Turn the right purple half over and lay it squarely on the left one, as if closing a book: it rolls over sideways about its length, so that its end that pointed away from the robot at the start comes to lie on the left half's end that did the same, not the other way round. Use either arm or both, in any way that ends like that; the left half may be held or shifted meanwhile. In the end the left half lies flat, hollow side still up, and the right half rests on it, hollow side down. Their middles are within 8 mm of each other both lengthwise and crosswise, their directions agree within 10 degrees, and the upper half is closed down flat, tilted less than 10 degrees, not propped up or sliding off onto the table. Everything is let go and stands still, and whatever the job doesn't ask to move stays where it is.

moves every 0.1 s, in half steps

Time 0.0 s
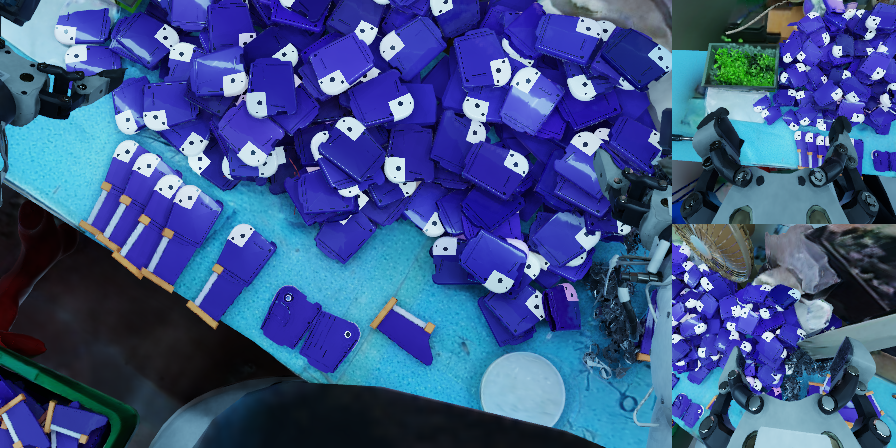C580 R579714307505559581600502492121e570709184 L435715336535563569588502453120e413702218

R484506490492492496493
R467514483487486493493
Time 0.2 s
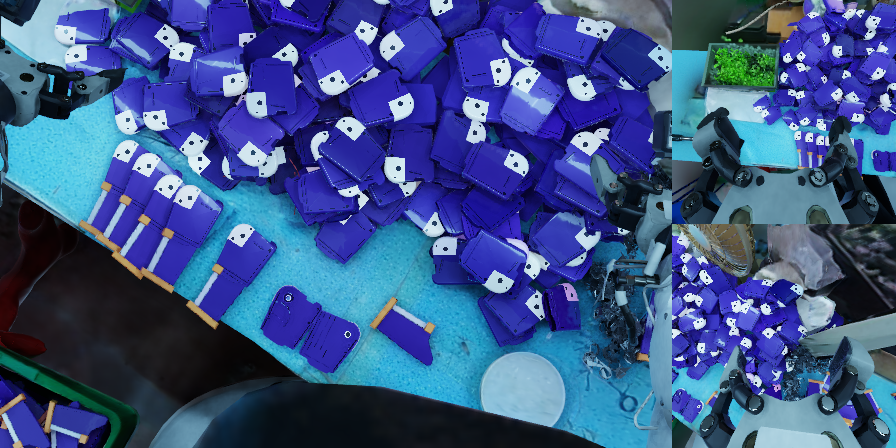C580 R577716306504562579600500495117e571709184 L435715336535563569588502453120e413702218

R444518473482476489490
R431524465474468485493
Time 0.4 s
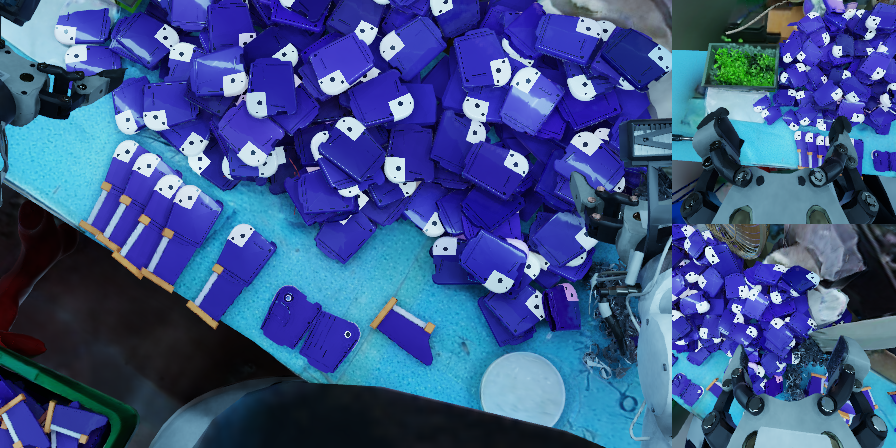C580 R571718302499568573600496505111e573708185 L435715336535563569588502453120e413702218

R421526460470464484490
R414528458469462482493
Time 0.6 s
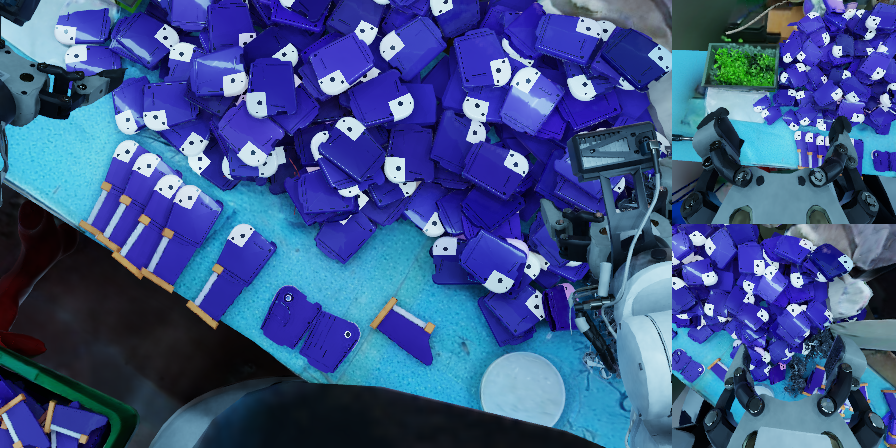C580 R565721299496574567599493515107e575708186 L435715336535563569588502453120e413702218

R411528456469460482490e542488541
R411530456469460482493e632442574
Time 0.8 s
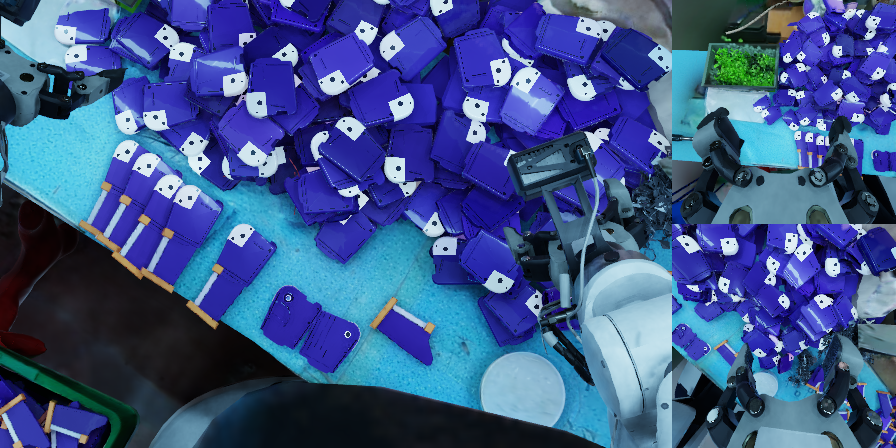C580 R553725293489584554594491533099e582705192 L435715336535563569588502453120e413702218

R416532457469460480490
R429536453466458473493
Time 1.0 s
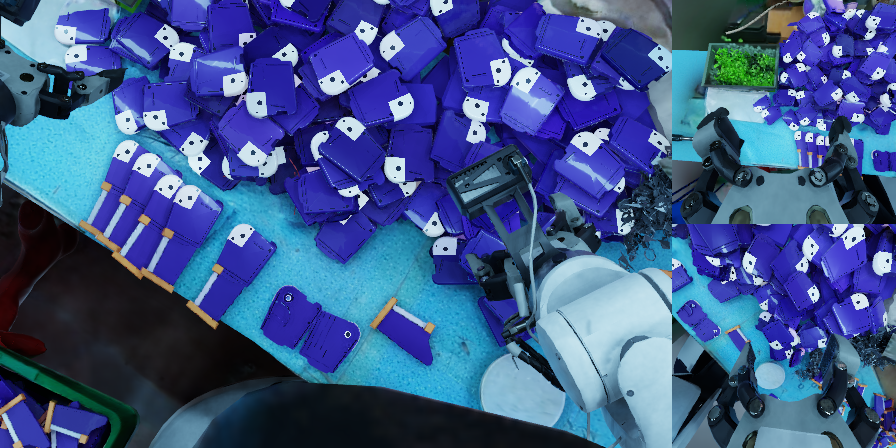C580 R543729287487590541588491547093e597695204 L435715336535563569588502453120e413702218

R421534455468460477490e576382657
R424536459469458474494e523394656
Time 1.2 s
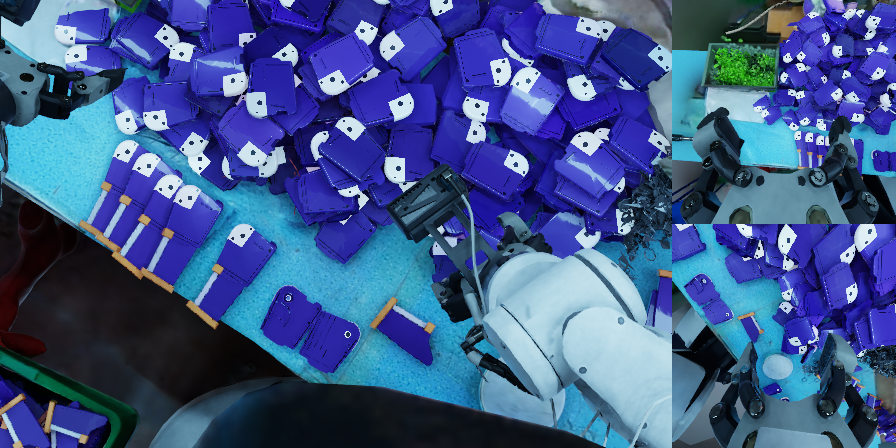C580 R536732283488594531582492557089e603687215 L435715336535563569588502453120e413702218

R418542458471458475490
R409544455473460479493
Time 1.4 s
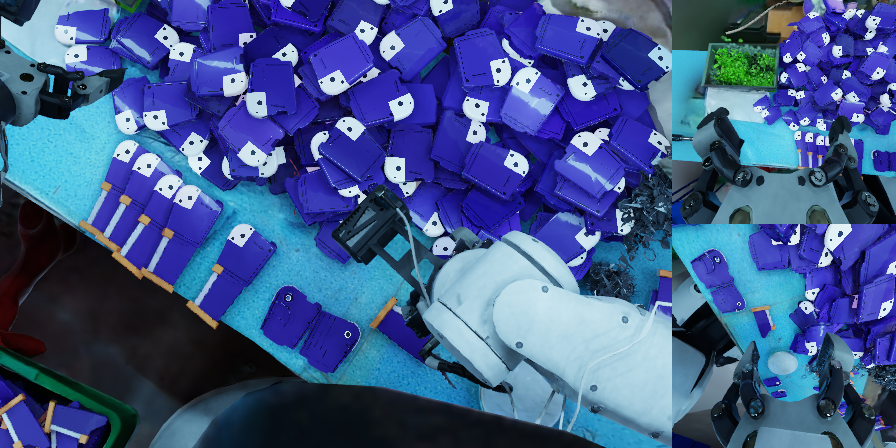C580 R525737277493599515569494572082e599678233 L435715336535563569588502453120e413702218

R403552450474466483490e414466608
R404556452476470484493e399482588
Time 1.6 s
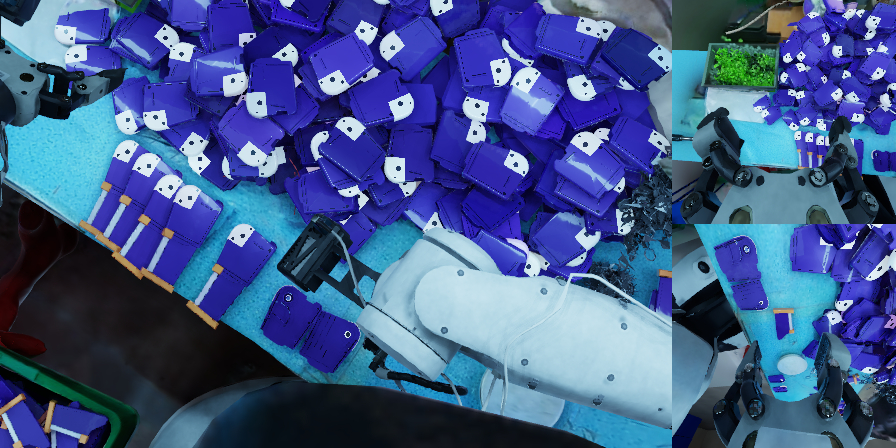C580 R515743271497600505560498580076e591676242 L435715336535563569588502453120e413702218

R417558461486480488500
R429558466494488494500
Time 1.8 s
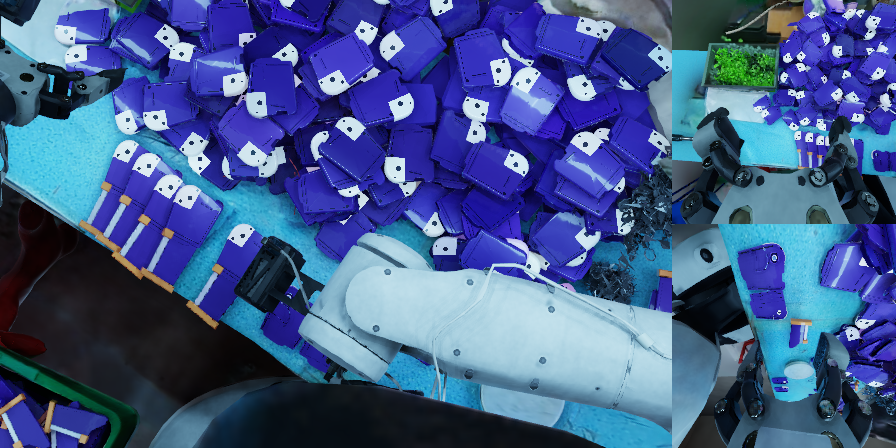C580 R507748268501600501554499584074e582677247 L435715336535563569588502453120e413702218

R446550468497496497500
R458540473e456496520
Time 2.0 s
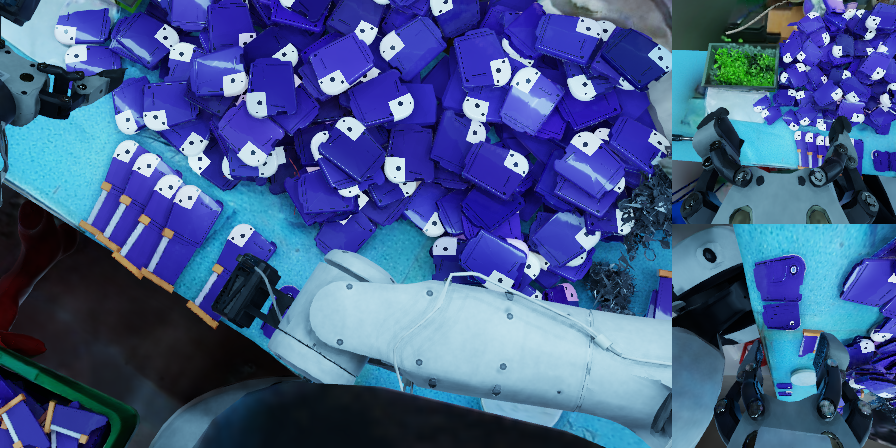C580 R501753264501600499554500584074e576678248 L435715336535563569588502453120e413702218

R477522486e477484520
R499506503
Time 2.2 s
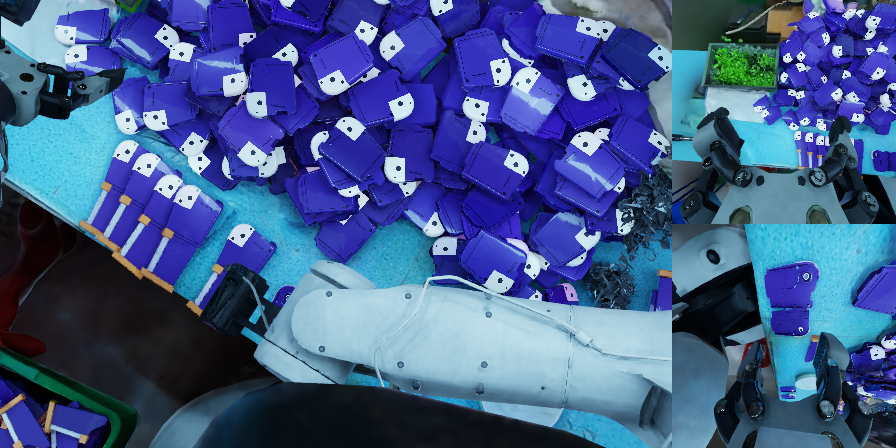C580 R499755263501600499553500585074e574677250 L435715336535563569588502453120e413702218

R501500504
hold
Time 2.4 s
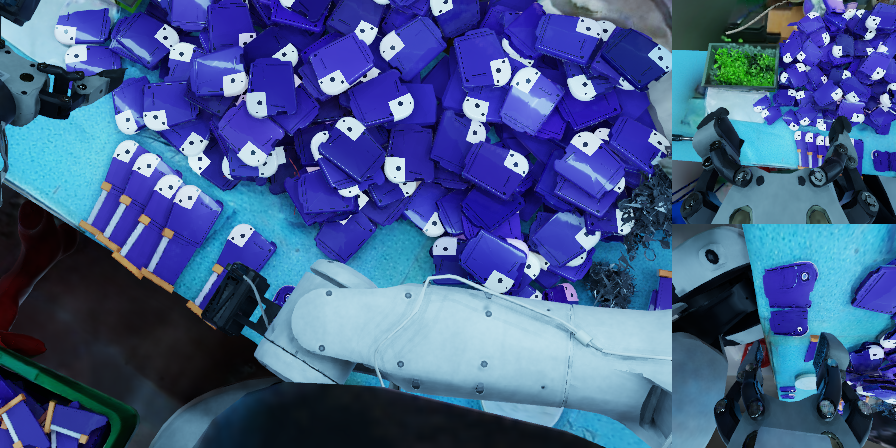C580 R500755263502600500553499585074e574677250 L435715336535563569588502453120e413702218

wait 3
R501516502
R501528504
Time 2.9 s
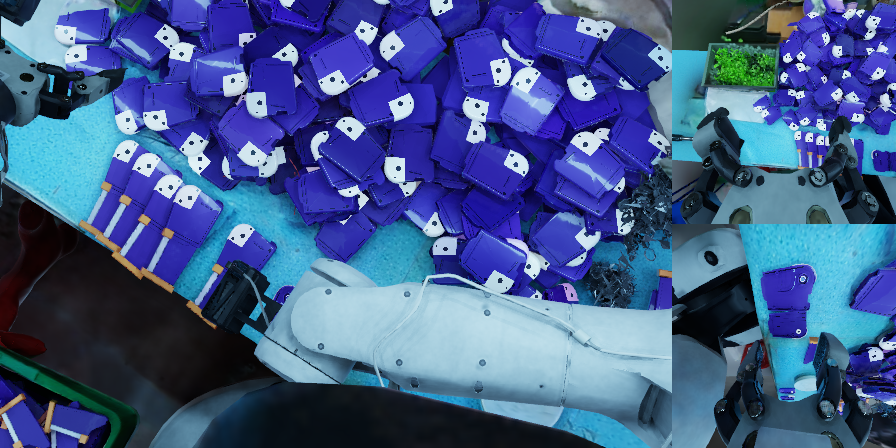C580 R500756264502600500554499584074e574677250 L435715336535563569588502453120e413702218

R503530501498502501500
R500526500e491482513
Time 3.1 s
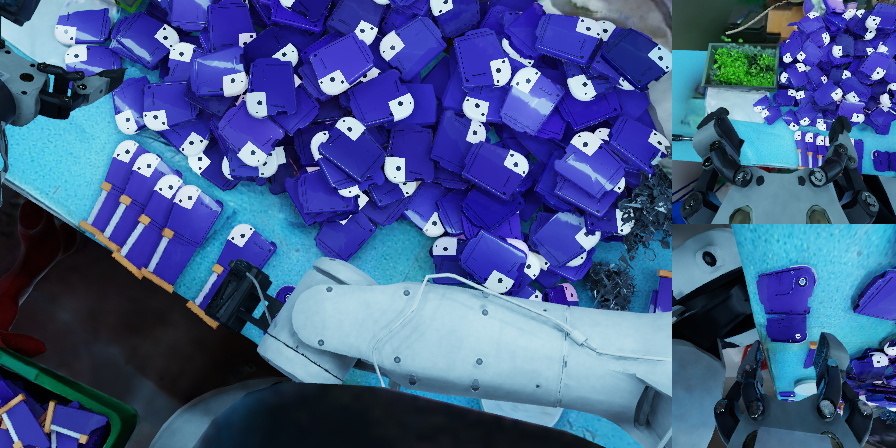C580 R500759264501600500554499584074e574678250 L435715336535563569588502453120e413702218

R499520498e491476519
R504508507
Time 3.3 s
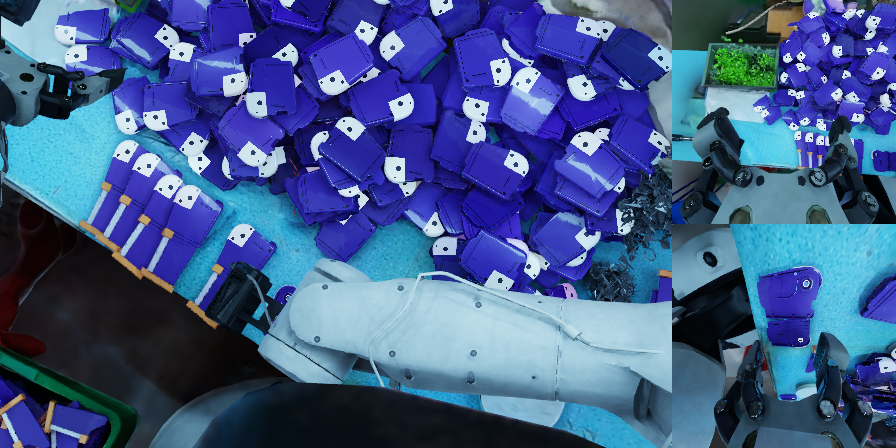C580 R499761264501600499554500584074e573675252 L435715336535563569588502453120e413702218

R503510503
R500514500
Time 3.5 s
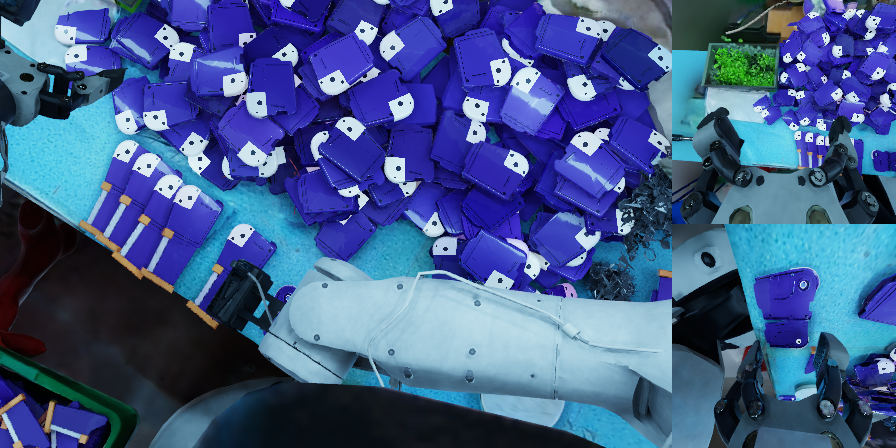C580 R500762264501600499554500584074e573675252 L435715336535563569588502453120e413702218

R499516498e490488509
R499516496e489486512
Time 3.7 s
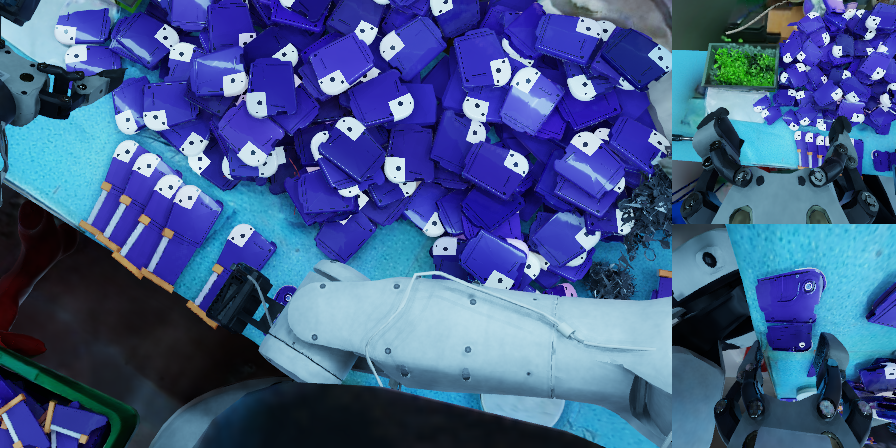C580 R499764264501600499554501584074e572675252 L435715336535563569588502453120e413702218

R503508503
R503504501499500498469
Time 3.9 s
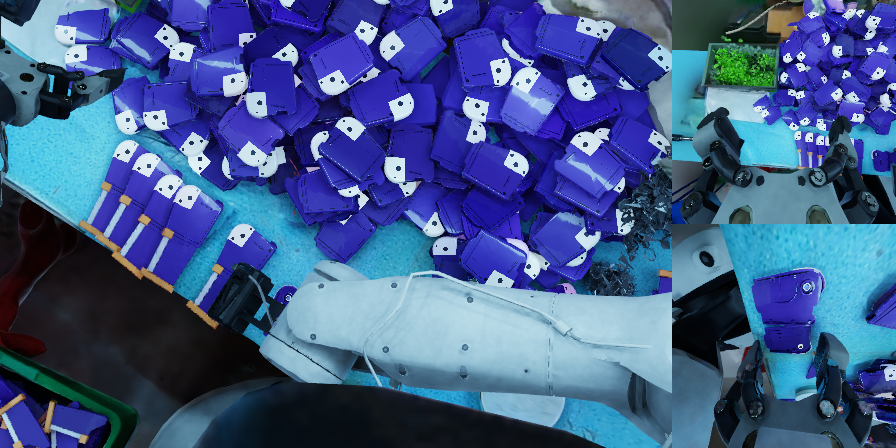C580 R500765264501600499554500584069e571674253 L435715336535563569588502453120e413702218

R500500500500500500469
R500500500500500500480
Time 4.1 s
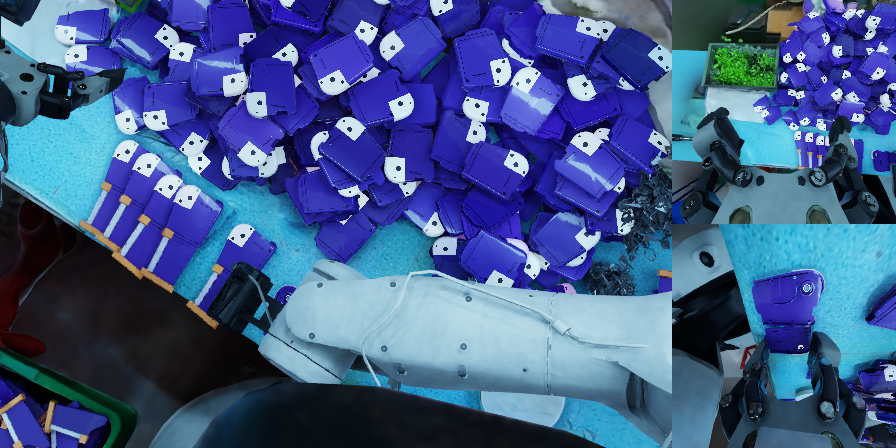C580 R499765264501600499554500584057e571674253 L435715336535563569588502453120e413702218

R502500499500500500487
R502500499500500500487
R502500499500500500487
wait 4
R500488500 L512500490492506496493
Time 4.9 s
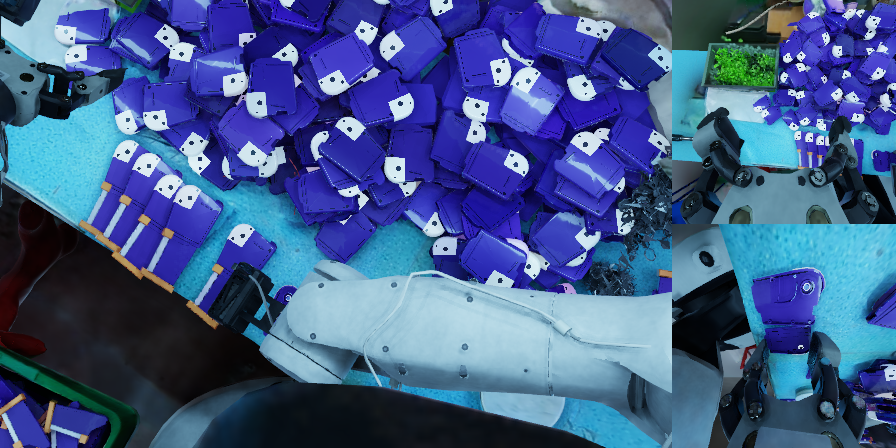C580 R500764264501600499554500584057e571673253 L436715335536564568588501452119e413702218

R500476500 L526498482486510490493
R502452506509500510490 L538496474478516484488
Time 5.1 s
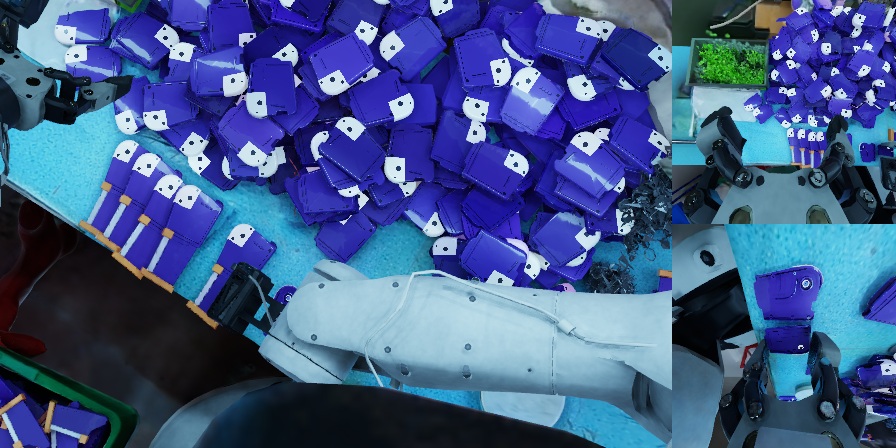C580 R500761264500600500554500584057e573672253 L440715333543566561585493448113e412702220

R504434511517500520490 L548496464471520480492
R509430516527502532490 L553494461466524479488e443472539
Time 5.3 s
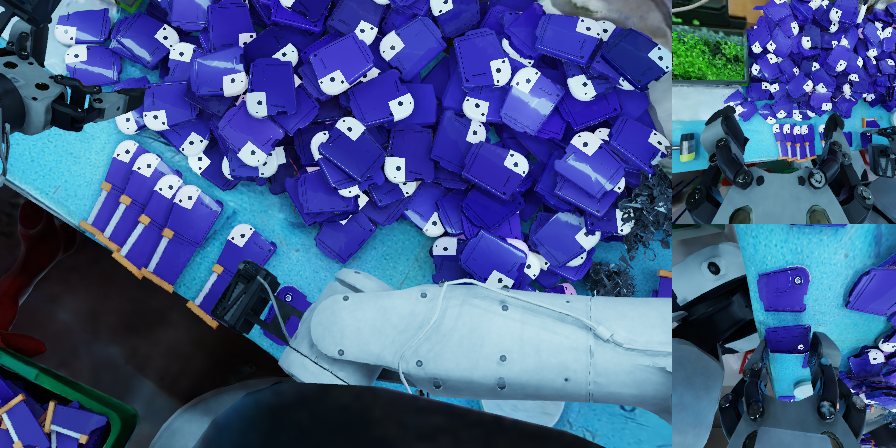C580 R500755266492599508555498584057e581670252 L446715328553568550580480443106e409700223

R512432517533502540490e608476458 L560494456463526476492e435466539
R518438511534500542490 L554500452462526478488
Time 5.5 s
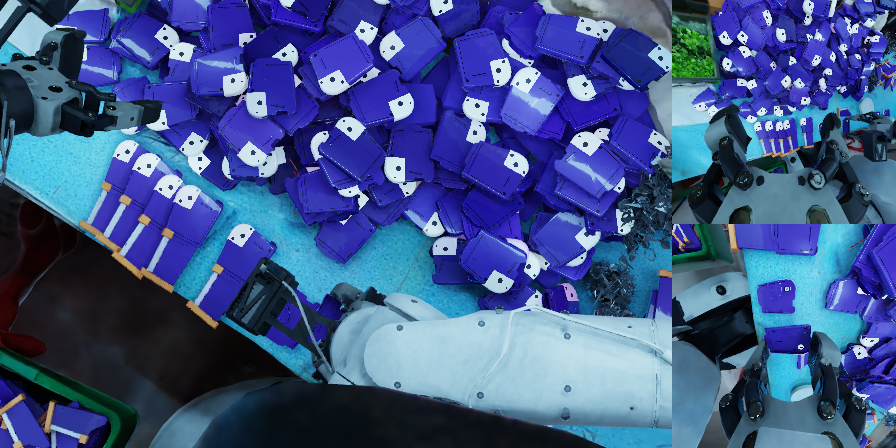C580 R501748268476595521556495583057e591668247 L452714323564569534571464439099e404697227

R520440511534500542490 L559500453464526478492
R520442511532502542490 L562496456463526476488e466470544
